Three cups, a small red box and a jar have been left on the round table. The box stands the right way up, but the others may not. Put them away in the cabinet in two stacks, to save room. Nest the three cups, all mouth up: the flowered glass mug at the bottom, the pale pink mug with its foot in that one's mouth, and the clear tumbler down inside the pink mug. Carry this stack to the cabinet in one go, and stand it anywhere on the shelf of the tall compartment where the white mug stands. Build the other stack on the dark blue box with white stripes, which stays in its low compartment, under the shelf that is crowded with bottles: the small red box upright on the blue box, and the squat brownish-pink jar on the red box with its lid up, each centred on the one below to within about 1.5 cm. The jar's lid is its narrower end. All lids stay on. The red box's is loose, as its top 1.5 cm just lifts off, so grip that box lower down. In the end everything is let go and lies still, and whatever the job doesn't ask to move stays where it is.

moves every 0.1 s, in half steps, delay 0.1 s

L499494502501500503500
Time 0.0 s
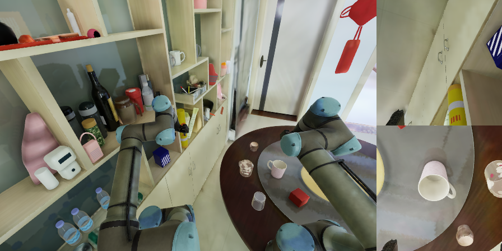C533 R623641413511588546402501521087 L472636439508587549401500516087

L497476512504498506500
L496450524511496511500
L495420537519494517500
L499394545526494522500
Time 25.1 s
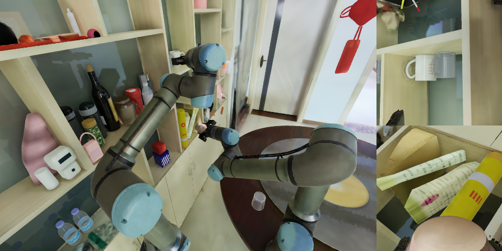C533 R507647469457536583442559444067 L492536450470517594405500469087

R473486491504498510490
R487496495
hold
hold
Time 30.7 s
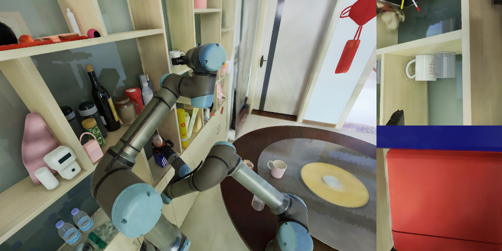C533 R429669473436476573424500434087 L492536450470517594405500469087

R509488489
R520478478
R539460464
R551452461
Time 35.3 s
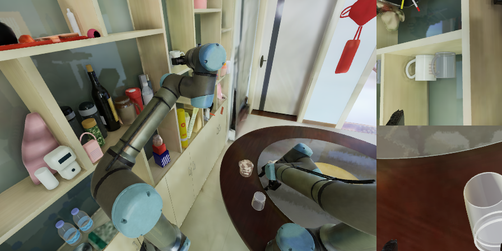C533 R592714400448585503498502400087 L492536450470517594405500469087

R517516433495494511500
R512510451499496508500
R506506470
R501502487
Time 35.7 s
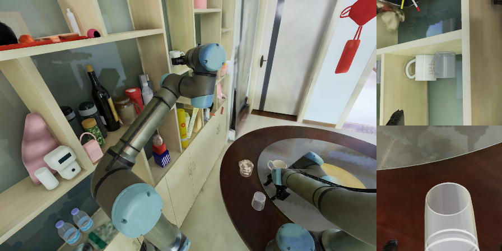C533 R595716390443582499501500400087 L492536450470517594405500469087

hold
hold
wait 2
R497504501
R495508502
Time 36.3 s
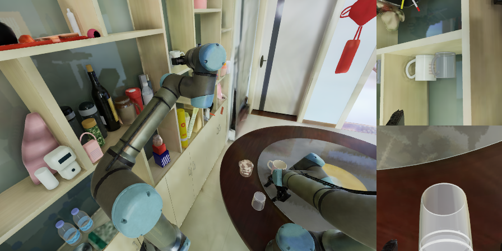C533 R594716390443582500501500400087 L492536450470517594405500469087

R487518501
R483522499
R481526499
R483526499
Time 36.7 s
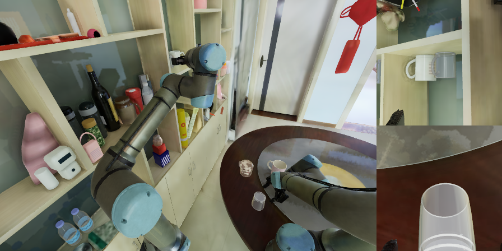C533 R592720390443582500501500400087 L492536450470517594405500469087

R483526499
R481526499
R480526500
R480528500
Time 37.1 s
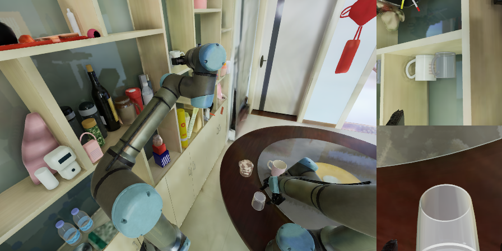C533 R589725390443582500501500400087 L492536450470517594405500469087

R483528499
R483526499
R485522500
R485518500
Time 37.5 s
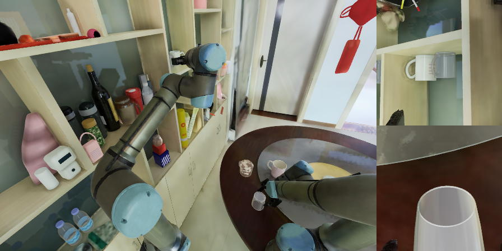C533 R585729390443582500501500400087 L492536450470517594405500469087

R489514500
R490512498
R494510500
R494510500
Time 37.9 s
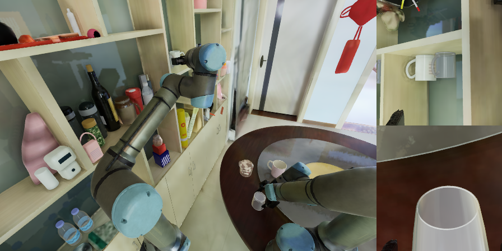C533 R584732390443582500501500400087 L492536450470517594405500469087

R497504501500500500460
R498502499500500500460
R500498500500500500460
R500500500500500500460
